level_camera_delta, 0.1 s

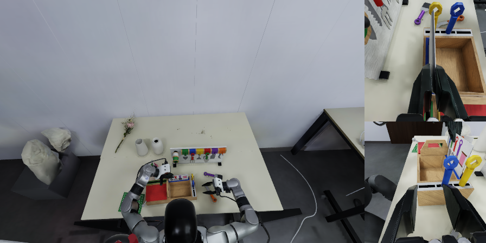R 95 956 305, -97 25 -4, -4 0 100, 31. L -86 944 379, 78 63 8, 10 0 -100, 4. Camera 1076, -2 76 65, 100 3 0

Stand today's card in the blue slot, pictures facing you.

R499501502500500499501 L500500500500500500496
